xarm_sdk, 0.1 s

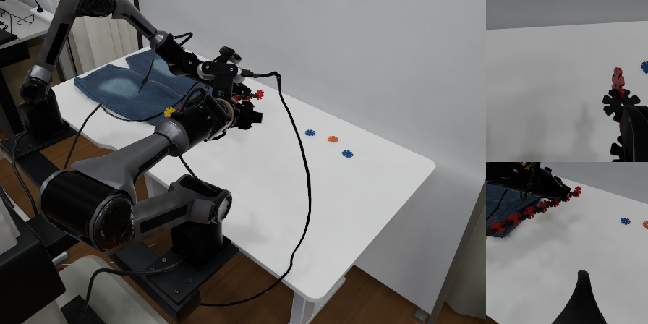R 189 -201 291, 73 44 -52, 51 -86 -1, 50. L 464 8 128, 74 -32 -59, -27 -95 17, 2. Camera -344 -717 794, 56 51 -66, 67 -74 0
right.set_servo_cartesian([189.1, -200.8, 290.6, -178.5, -58.3, 29.4])
right.set_gripper_position(422)
left.set_servo_cartesian([463.7, 7.8, 127.7, 163.6, -51.7, -2.9])
left.set_gripper_position(13)

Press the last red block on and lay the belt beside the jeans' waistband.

right.set_servo_cartesian([191.5, -202.1, 293.2, -179.6, -58.7, 30.0])
right.set_gripper_position(425)
left.set_servo_cartesian([477.2, 26.5, 115.0, 179.2, -52.6, -11.7])
left.set_gripper_position(0)
